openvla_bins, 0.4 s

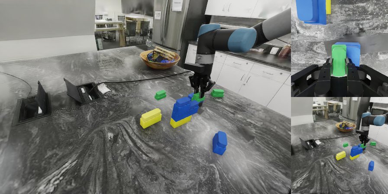R 269 -17 638, 5 89 45, -51 -37 78, 21. Camera 424, 4 -82 -58

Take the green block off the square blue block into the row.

128 118 122 120 131 124 0
